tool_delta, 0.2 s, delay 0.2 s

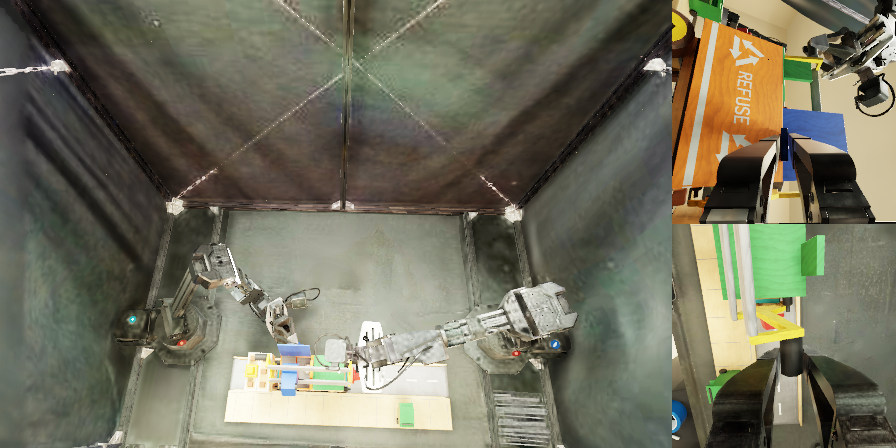R 59 1019 121, -25 97 1, 4 0 100, 16. L -110 1095 173, 63 -33 -70, 1 -90 44, 6. Camera 1240, 0 90 44, 100 0 0

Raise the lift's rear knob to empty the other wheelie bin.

R508446496501503502484 L498504501498500500494
